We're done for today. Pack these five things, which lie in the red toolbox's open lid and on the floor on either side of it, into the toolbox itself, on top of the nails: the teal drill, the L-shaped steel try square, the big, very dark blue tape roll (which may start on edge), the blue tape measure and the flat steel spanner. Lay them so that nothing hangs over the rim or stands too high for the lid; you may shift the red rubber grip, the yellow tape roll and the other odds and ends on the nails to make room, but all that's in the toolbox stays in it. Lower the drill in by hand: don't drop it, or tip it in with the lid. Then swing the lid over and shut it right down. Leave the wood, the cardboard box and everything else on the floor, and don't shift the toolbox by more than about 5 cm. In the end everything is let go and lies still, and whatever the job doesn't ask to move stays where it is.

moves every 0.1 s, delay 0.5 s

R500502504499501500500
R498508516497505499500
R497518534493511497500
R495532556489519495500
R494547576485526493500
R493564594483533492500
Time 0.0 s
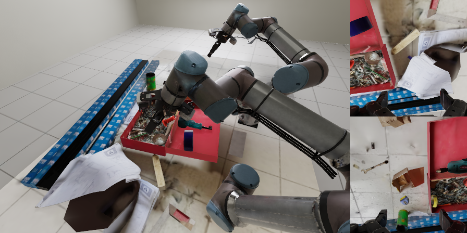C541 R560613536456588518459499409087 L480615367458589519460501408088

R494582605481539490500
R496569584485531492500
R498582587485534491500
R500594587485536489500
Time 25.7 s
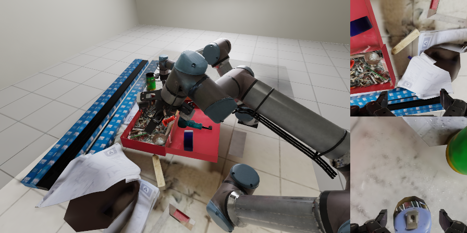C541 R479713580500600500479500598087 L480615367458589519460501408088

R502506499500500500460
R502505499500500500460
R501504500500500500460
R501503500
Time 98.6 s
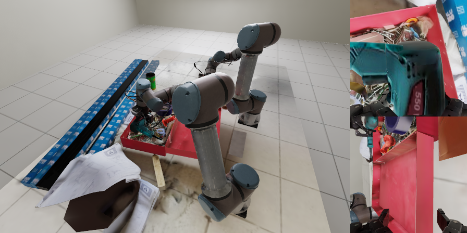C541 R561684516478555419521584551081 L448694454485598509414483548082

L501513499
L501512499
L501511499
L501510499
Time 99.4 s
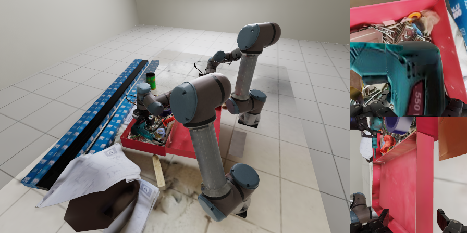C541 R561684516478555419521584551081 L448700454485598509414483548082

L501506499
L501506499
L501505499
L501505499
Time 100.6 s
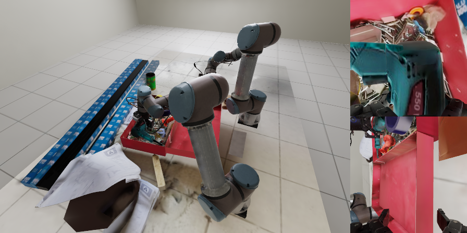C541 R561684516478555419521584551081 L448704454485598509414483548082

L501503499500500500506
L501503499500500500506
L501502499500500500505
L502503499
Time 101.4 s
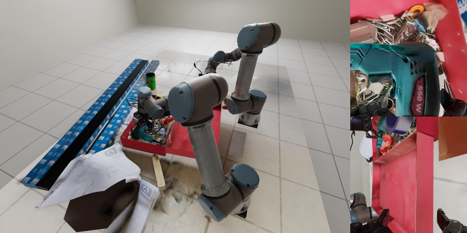C541 R561684516478555419521584551081 L447706454485598509414482548087

L502503498
L502502498
L502502499
hold
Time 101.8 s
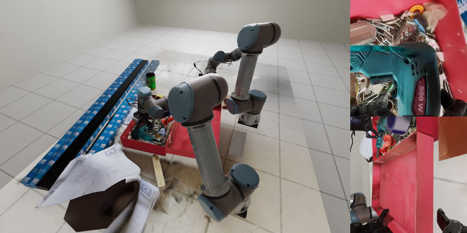C541 R561684516478555419521584551081 L447706454485598510414482548087

hold
hold
hold
hold
hold
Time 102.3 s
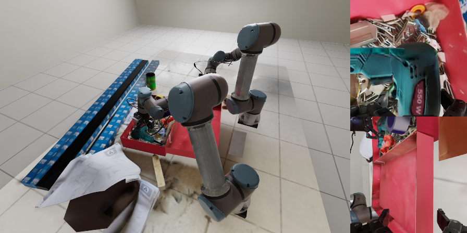C541 R561684516478555419521584551081 L448706454485598509414482548088

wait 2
L499486500
L499455501
L500424499500499500500
L500413499
L500428499
L500451499
L500471500
L499484500
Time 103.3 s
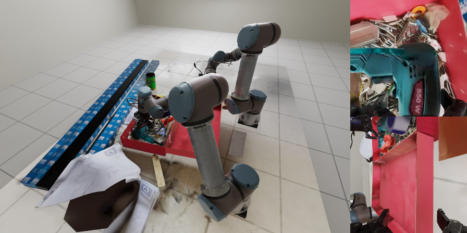C541 R561684516478555419521584551081 L448704453485599508414483548088

L499492501
L499497501
L499502501
L499504501
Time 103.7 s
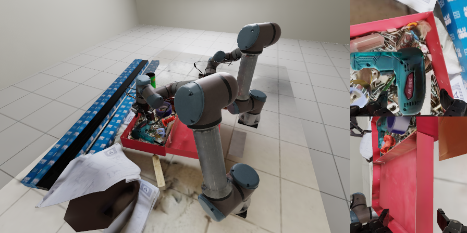C541 R561684516478555419521584551081 L449687453485599508414483548087

L499505500
L500505500
L500506500
L500506500
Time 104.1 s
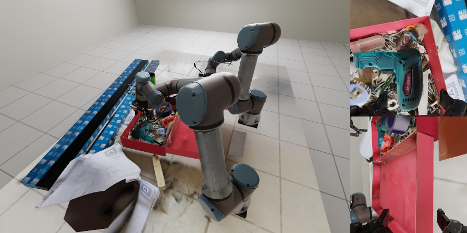C541 R561684516478555419521584551081 L448683453485598509414483547087

L500506500
L500506500
L500506500
L500502493
L501490473
L504474444
L509454410
L519441377
L518451396
L530450378
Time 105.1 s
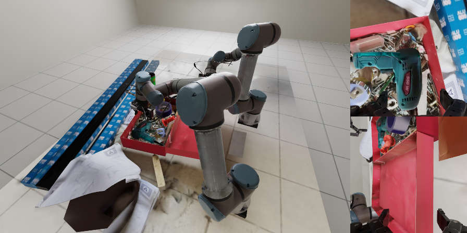C541 R561684516478555419521584551081 L448683453485598509414482547087

L525465409
L537464390
L551467374
L544475396
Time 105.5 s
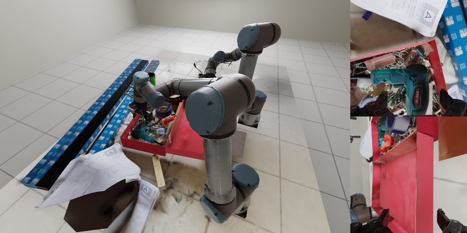C541 R561684516478555419521584551081 L450674435485598509414482547087

L555479387
L562487389
L551492413
L554498417
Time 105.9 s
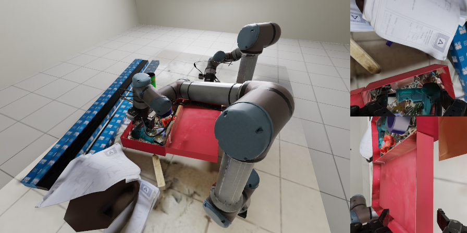C541 R561684516478555419521584551081 L455664412485598509414482547087

L550502429
L542504443
L531504460
L519503476
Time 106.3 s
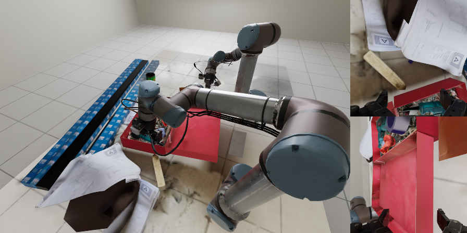C541 R561684516478555419521584551081 L468657382485598509414482547087

L511502487
L506501494
L503501497
L502501499
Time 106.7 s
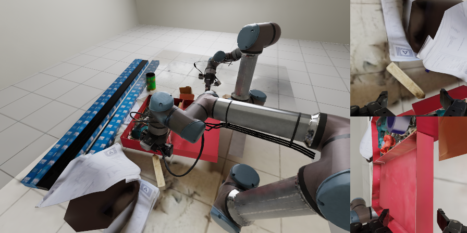C541 R561684516478555419521584551081 L480657364485598509414482547087

hold
hold
hold
R500504497500500500506
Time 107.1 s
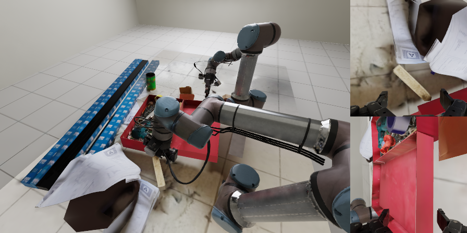C541 R561684516478555419521584551081 L484657360485598509414482547087

R499509493500500500506
R498514490500500500506
R497517488500500500506
R496519486
R496519485
R495519484
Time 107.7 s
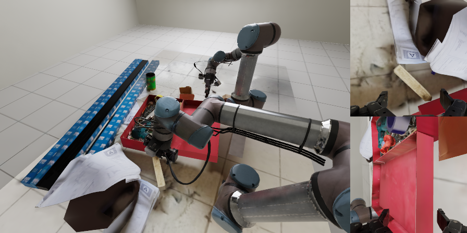C541 R561684516478555419521584551081 L484658360485598509414482547087

R495518484
R495518483
R495517482
R495517482
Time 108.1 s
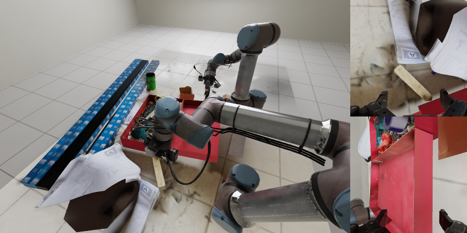C541 R560688514478555419521583551087 L484658360485598509414482547087

R495516481
R495516481
R495515480
R495515480
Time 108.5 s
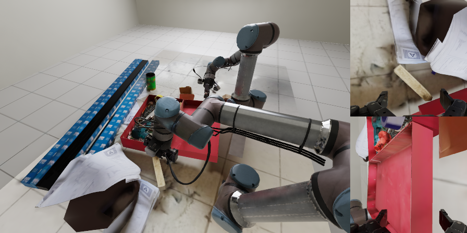C541 R559692510478555419521583551087 L484658360485598509414482547087

R495515480
R496511485
R497508489
R498499493499502498500
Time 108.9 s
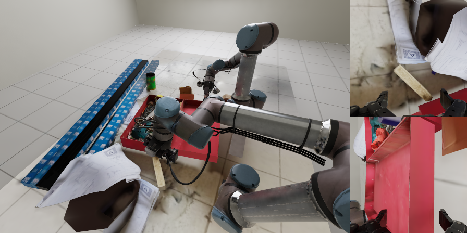C541 R558696506478555419521583551087 L484658360485598509414482547087

R499491495498503495500
R499484496498504493500
R499479496498505492500
R498477498498506491500
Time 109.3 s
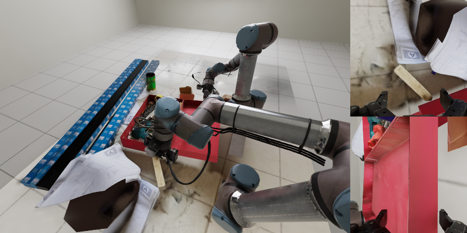C541 R557700501478555419521583551087 L484658360485598509414482547087

R498475499497507491500
R497475499497507490500
R497475499497507490500
R496474500497508489500
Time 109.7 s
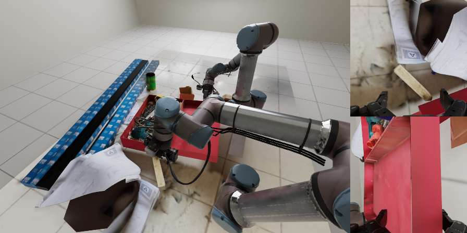C541 R556698500478554419525583549087 L484658360485598509414482547087

R495474500497508489500
R495474500496508489500
R494475501496508489500
R494475501496508488500
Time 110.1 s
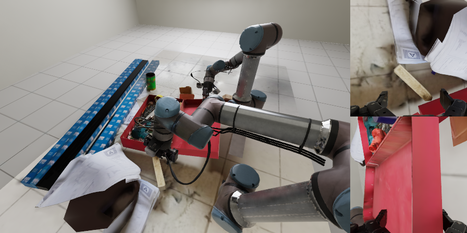C541 R556693500478555419534582547088 L484658360485598509414482547087

R493476502496508488500
R492476503497508488500
R492476503497508488500
R491476504497508488500
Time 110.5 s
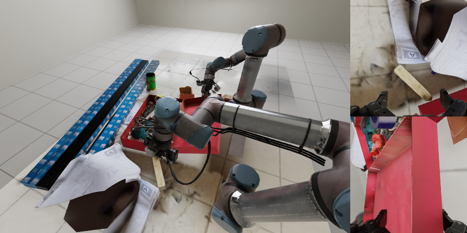C541 R555687500478555419544580542088 L484658360485598509414482547087

R490477504497508488500
R489477505497508488500
R489478505497508488500
R488478506497509487493
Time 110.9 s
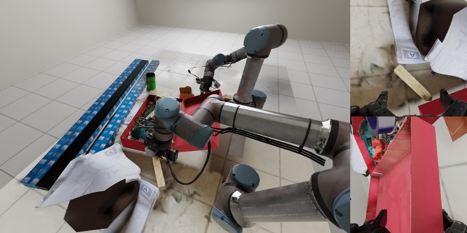C541 R554682501478554419554576536088 L484658360485598509414482547087

R487478506496509487493
R486479506496509487493
R486479507496509487490
R485480506496509487492
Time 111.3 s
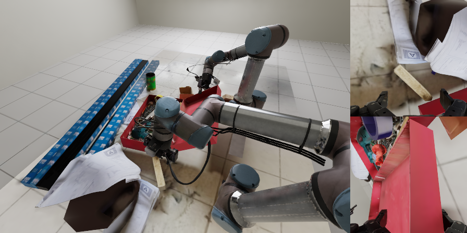C541 R552676502478555419564571531087 L484658360485598509414482547087

R484481507496509487500
R484482507496509487500
R483482507496509487500
R482483508496510486500
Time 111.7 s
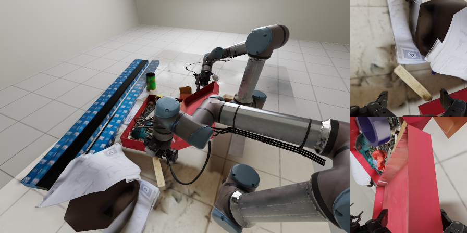C541 R549671503478555419573564524083 L484658360485598509414482547087

R482484508496510486500
R481484508496510486500
R482485508496509486500
R481486509496510486495
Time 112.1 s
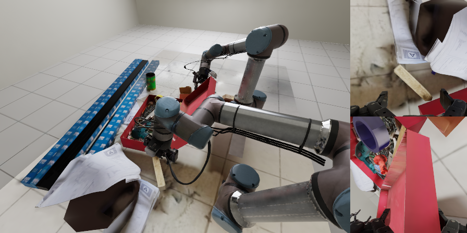C541 R545667505478554419581556516077 L484658360485598509414482547087

R481486509496510486495
R480487509496510485495
R480487509496510485490
R479487509496510485495
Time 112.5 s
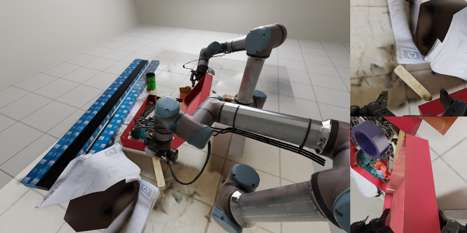C541 R541663507478554419588547508077 L484658360485598509414482547087

R480487509496510485500
R480488509496510485500
R479488509496510485500
R479489509496510485500
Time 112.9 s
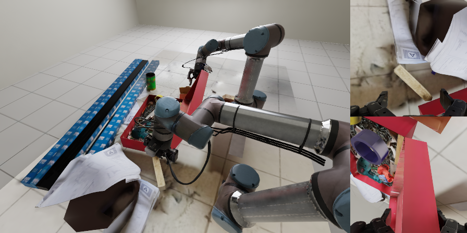C541 R537660509478554419593536499074 L484658360485598509414482547087

R479489510496511485500
R478490510496511484500
R478491509496511484500
R478492508496511484500
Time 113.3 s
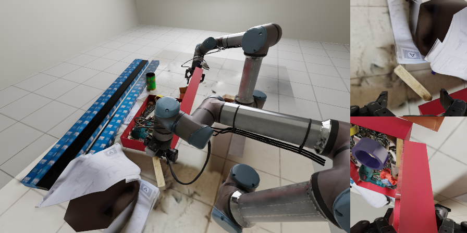C541 R532657511478554419597524490069 L484658360485598509414482547087

R477492507496511484500
R477493506496510485500
R476494505495510485500
R476495505495510485500
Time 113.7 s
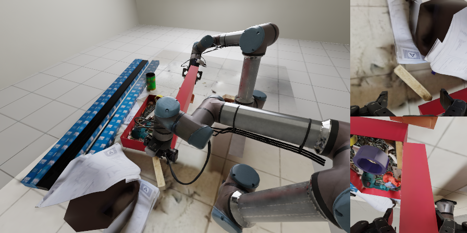C541 R527654513478555419598511481070 L484658360485598509414482547087

R475495505495510485500
R475495504496510485500
R475495504496510485500
R475494504496510486500
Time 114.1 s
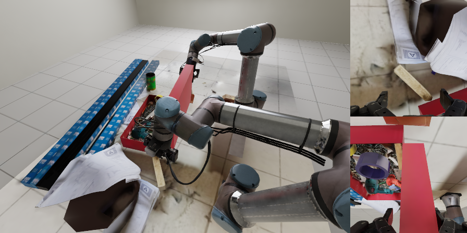C541 R522652515478555419596497472070 L484658360485598509414482547087

R476494504496509487500
R476495504497509487500
R476495504497509487500
R475496504497509487500
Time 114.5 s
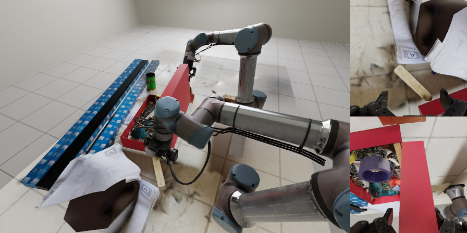C541 R516651516478554419592484465070 L484658360485598509414482547087

R475497504497509487500
R475498504496508488500
R475498504496508488500
R475499504496508488500
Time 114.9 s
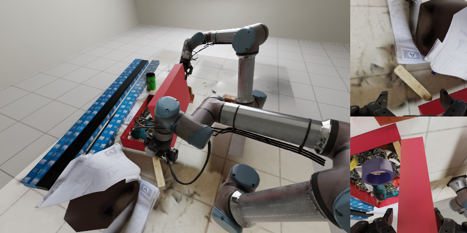C541 R511650517478554419587473458070 L484658360485598509414482547087

R476499503497508488500
R475500503497508488500
R475501503497508488500
R475502503497508489500
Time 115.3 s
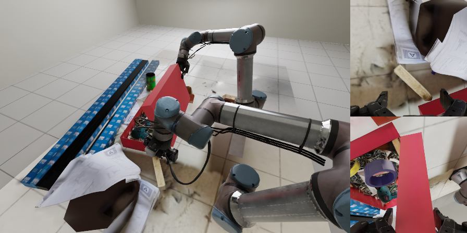C541 R505649518478555419580463453070 L484658360485598509414482547087

R475503503497508489500
R475504503497507490507
R475505504497507490507
R475505504497507490507
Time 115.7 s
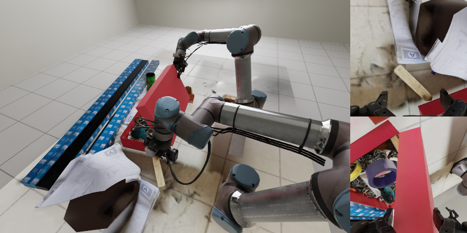C541 R500649519478554419574455450070 L484658360485598509414482547087

R476506504497507490507
R476507504497507490506
R476508504497506490500
R476508504498506490500
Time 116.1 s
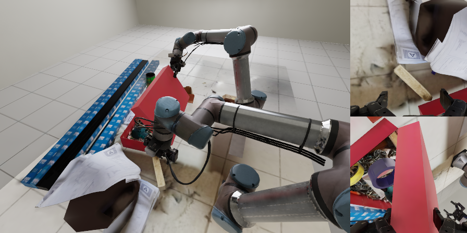C541 R493649520478555419565446446070 L484658360485598509414482547087

R477509504498506491500
R477510503498506491500
R478511503498506491500
R478511503497506491500
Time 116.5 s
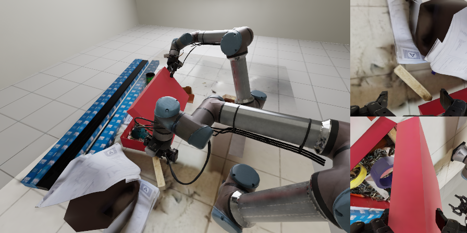C541 R488650521478554419557440444077 L484658360485598509414482547087

R478512503497506491500
R478512504497506491505
R478513504498506492505
R478514504498506492505
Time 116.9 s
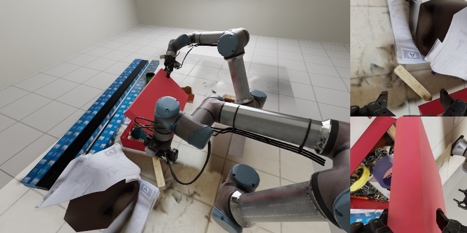C541 R482653521478555419549434442079 L484658360485598509414482547087

R479514503498506492505
R480515503498506492505
R480515503498506492500
R480516503498506492500
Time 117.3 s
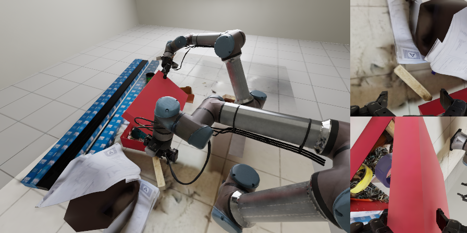C541 R477655522478554419541430442079 L484658360485598509414482547087

R481516503497506492500
R481517503497505492500
R482517503497505492500
R482518503498505492500
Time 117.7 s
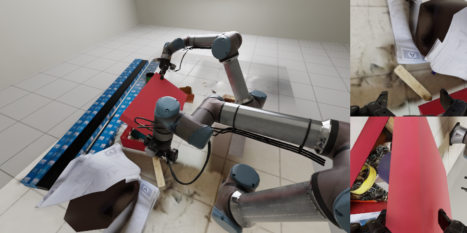C541 R473658523478555419534427441084 L484658360485598509414482547087

R482518503498505492500
R483518503498505492500
R484519504498505492500
R484519504498505493500
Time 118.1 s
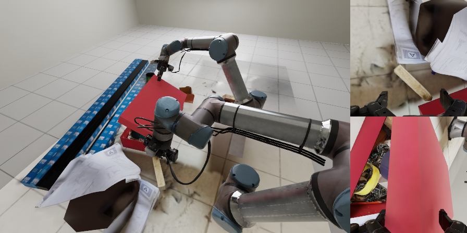C541 R468662524478554419525423441087 L484658360485598509414482547087

R485519504498505493500
R486520504498505493500
R487521504498505493500
R488522503498505492500
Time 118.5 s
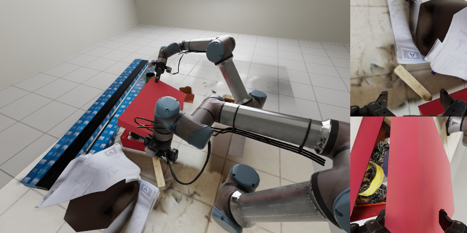C541 R464667525478554419517420442087 L484658360485598509414482547087

R489522503498505492500
R491523503498506492500
R492523503498506492500
R493524503498506493500
